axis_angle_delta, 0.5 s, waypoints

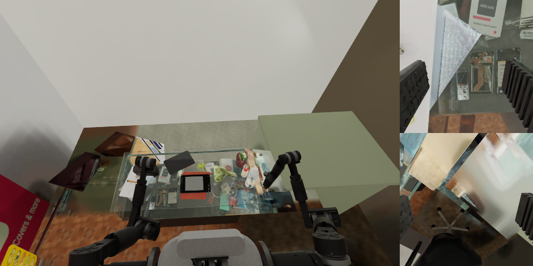R 483 -430 96, 0 0 -100, 67 -75 0, 80. L 590 348 81, 20 1 -98, -7 -100 -2, 56. Camera -43 21 1268, 64 -2 -77, -5 -100 -2

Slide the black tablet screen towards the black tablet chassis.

right rotation: -0.27 0.86 -0.43 0.1
left position: 6.8 -18.3 -1.5; rotation: 0.31 -0.50 0.81 23.0; gripper: 5.8
